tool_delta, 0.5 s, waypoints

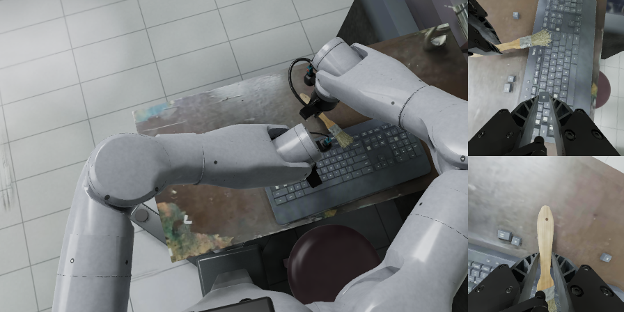R 229 934 348, 5 100 -3, 79 -2 61, 17. L 178 897 201, 29 94 16, 47 1 -88, 16. Camera 990, 0 97 24, 100 0 0

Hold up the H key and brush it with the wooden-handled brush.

R486512507497498459483 L489519518495500511484
